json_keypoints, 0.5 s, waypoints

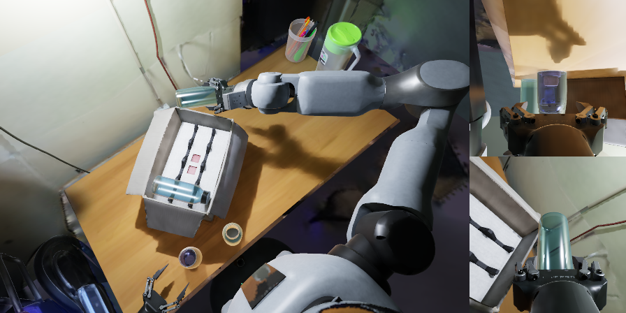R 606 -231 285, 76 23 -61, 65 -34 68, 65. L 232 185 67, 24 -95 -21, 97 25 0, 91. Camera 147 11 963, 30 -25 -92, -63 -77 0
{"right": {"points": [514.5, -258.8, 357.8, 578.0, -216.8, 255.6, 633.4, -246.0, 313.8]}, "left": {"points": [203.1, 298.6, 91.7, 285.9, 198.5, 66.8, 178.2, 171.2, 66.6]}}

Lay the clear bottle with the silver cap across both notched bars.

{"right": {"points": [495.6, -202.5, 357.9, 559.6, -157.6, 264.2, 586.3, -190.1, 277.3]}, "left": {"points": [203.6, 298.1, 91.8, 287.1, 198.4, 67.6, 179.0, 170.4, 67.0]}}
